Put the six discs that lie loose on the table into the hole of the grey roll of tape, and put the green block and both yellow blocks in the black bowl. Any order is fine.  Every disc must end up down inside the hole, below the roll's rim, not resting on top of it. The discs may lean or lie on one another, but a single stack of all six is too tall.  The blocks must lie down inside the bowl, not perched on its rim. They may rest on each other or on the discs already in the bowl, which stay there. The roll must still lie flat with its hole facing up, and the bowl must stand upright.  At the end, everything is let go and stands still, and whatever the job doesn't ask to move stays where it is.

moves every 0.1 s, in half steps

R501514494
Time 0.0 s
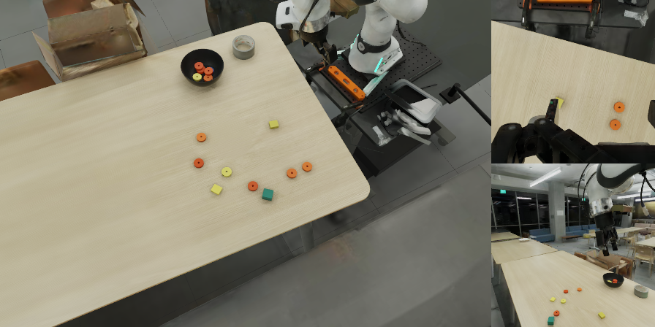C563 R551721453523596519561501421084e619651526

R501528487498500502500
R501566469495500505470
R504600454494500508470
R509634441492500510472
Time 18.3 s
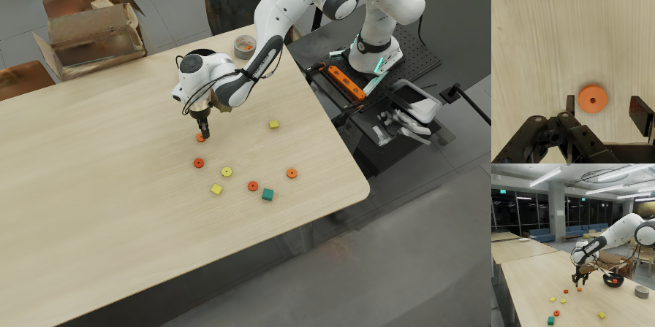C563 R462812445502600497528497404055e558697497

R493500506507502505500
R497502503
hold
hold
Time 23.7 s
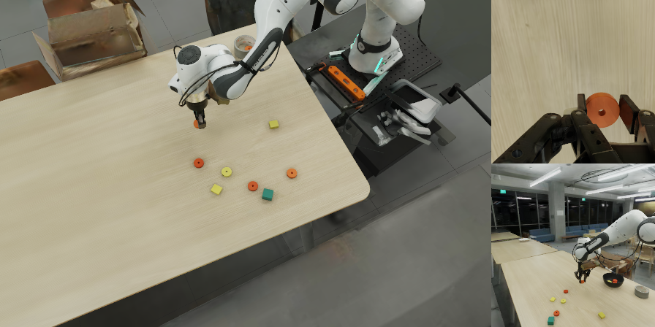C563 R460806453500600500526500404035e559691500

R589460675
R594476682
R598484681500496502490
R600484678
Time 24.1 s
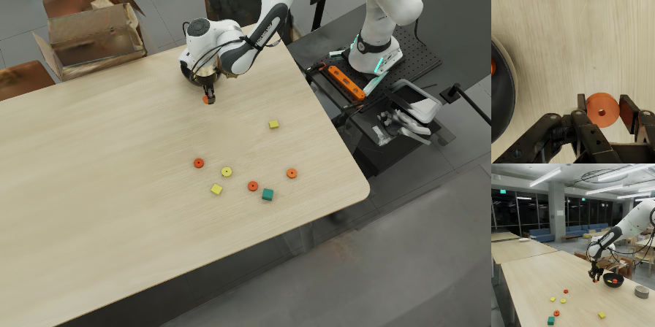C563 R467804475502600501527500404035e564680509

R599484675
R598482671
R598482669497496505490
R595484665497496505490
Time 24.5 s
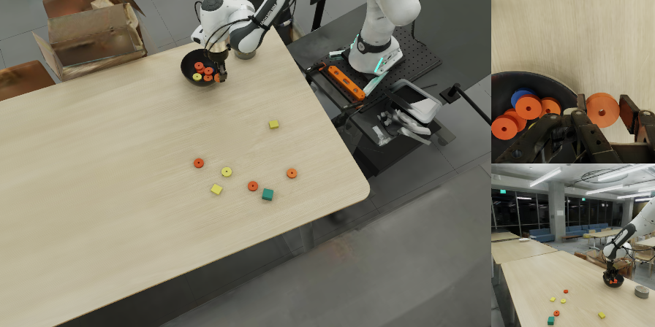C563 R478804504503600501528500404035e571670519

R595486665499496506490
R592486664499498506490
R591488660499498506490
R589488656499496506490
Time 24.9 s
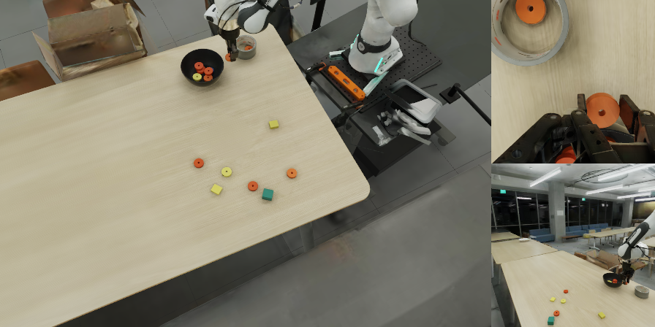C563 R486804527503600501528500404035e576665527

R581486642499496506490
R575486624499496506490
R561486587497498507490
R548486557499498506490
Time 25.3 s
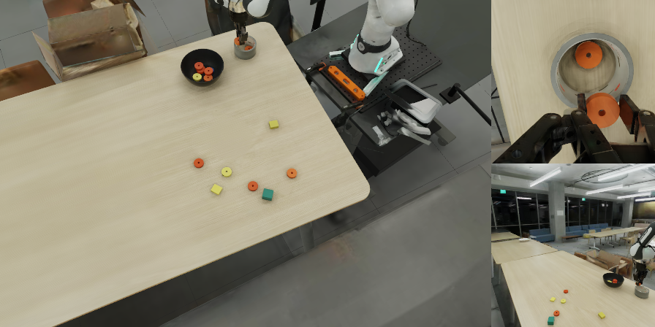C563 R495804548503600500529500404035e580662533

R535486527
R526488508
R520488499
R518488500
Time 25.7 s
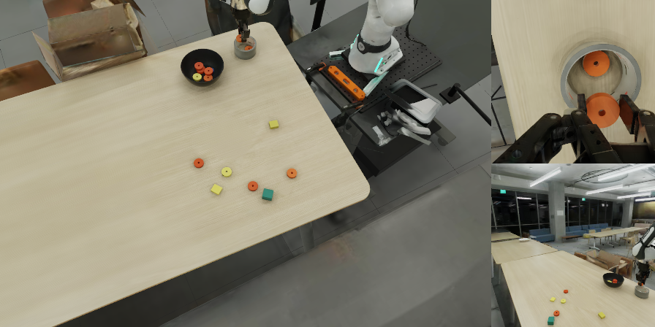C563 R496804552503600500529499404035e581661534

R518488500
R518488500
R520490498
R518492498
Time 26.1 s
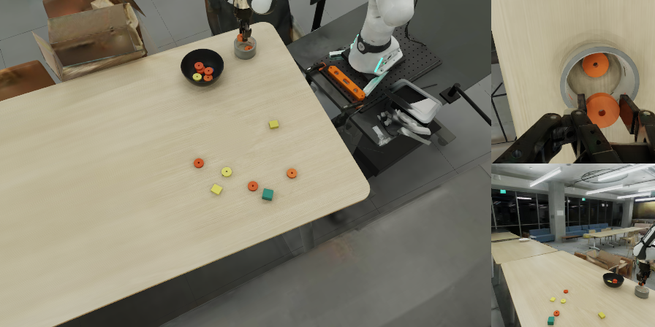C563 R498803552500600500529500404035e583660534

R512496499
R504500499
hold
R496504499
